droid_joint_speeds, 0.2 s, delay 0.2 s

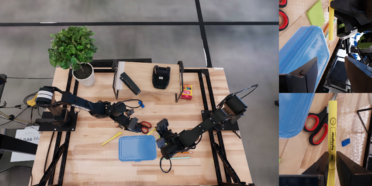R joints 32 103 57 -28 49 -8, -69 -97 93, 54 55 -63, 60 27 75, 8. L joints -1 99 46 23 25 -76, -87 12 126, -44 -77 -46, -23 -40 89, 32. Camera -291 14 1051, 42 -1 -91, -1 -100 1

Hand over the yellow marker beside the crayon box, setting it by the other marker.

[-0.05, -0.04, -0.12, 0.42, 0.03, -0.51, 1.00, 0.00, 0.00, 0.00, 0.00, 0.00, 0.00, 0.60]
